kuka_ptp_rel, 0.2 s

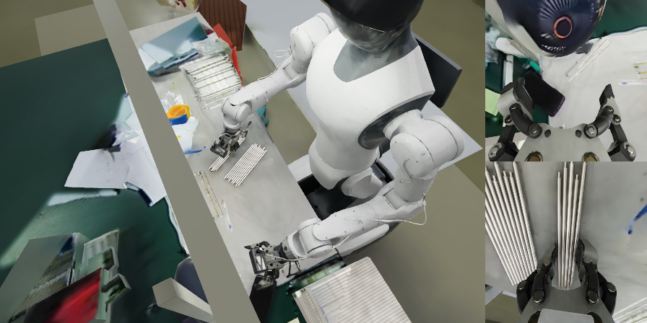R joints -96 -62 86 -106 -67 -18 71, 316 -276 16, 25 15 -96, 51 -86 0, 35. L joints 94 -83 -89 -108 83 -7 -39, 458 242 130, 80 -12 -59, -17 -99 -3, 121. Camera 565 402 1130, -22 -46 -86, -90 43 0

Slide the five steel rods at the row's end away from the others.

R: PTP_REL {A1 -0.03, A2 0.71, A3 -0.45, A4 -0.07, A5 0.32, A6 0.47, A7 -0.18}
R: GRIP(26.8)
